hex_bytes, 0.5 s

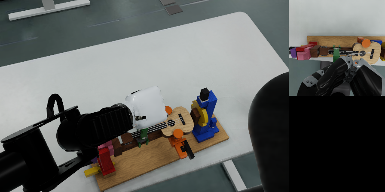R 374 817 490, -36 83 -42, -76 0 65, 34, tips -46 121 179, -51 177 197, -52 124 145, -72 130 134, -91 136 124. L -2 639 381, -5 99 12, 91 -1 40, 14, tips 52 116 185, 55 168 195, 55 125 144, 76 130 135, 96 133 126. Camera 858, 0 82 58, 100 0 0

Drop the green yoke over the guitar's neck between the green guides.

8008008008008008009458008008008008008008008008008008008008008008008007FF87D800800800FFF800800800800800800800800800800800800800800800
